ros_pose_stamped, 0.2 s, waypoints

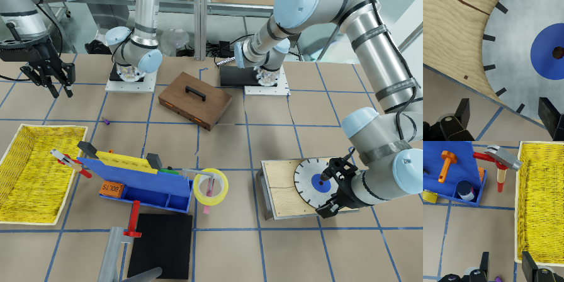R 420 -427 314, 34 3 -94, 9 -100 0, 39. L 733 416 180, 0 0 -100, -57 82 0, 76. Camera 860 13 813, -48 5 -87, 1 100 5
right_pose: {position: {x: 0.4203, y: -0.4274, z: 0.3140}, orientation: {x: -0.984, y: -0.042, z: -0.174, w: 0.008}}
right_gripper: {position: 0.0393}
left_pose: {position: {x: 0.7333, y: 0.4162, z: 0.1801}, orientation: {x: -0.296, y: 0.955, z: -0.001, w: 0.001}}
left_gripper: {position: 0.0756}

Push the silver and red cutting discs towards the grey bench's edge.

right_pose: {position: {x: 0.4202, y: -0.4274, z: 0.3141}, orientation: {x: -0.984, y: -0.042, z: -0.174, w: 0.009}}
right_gripper: {position: 0.0388}
left_pose: {position: {x: 0.7463, y: 0.4281, z: 0.1771}, orientation: {x: -0.212, y: 0.977, z: -0.001, w: 0.001}}
left_gripper: {position: 0.0760}
